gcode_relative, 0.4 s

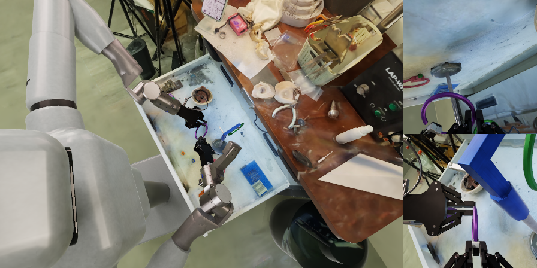R 309 115 124, 13 86 -49, 62 -46 -63, 10. L 339 179 117, 62 -45 -64, 72 66 23, 6. Camera 244 -56 924, 8 23 -97, 94 -34 0

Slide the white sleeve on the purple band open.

T1 G91 G1 X5.7 Y2.5 Z4.1 A-6.4 B5.2 C6.1 S6.6
T2 G91 G1 X1.1 Y1.2 Z-0.1 A0.1 B-0.1 C0.2 S0.0
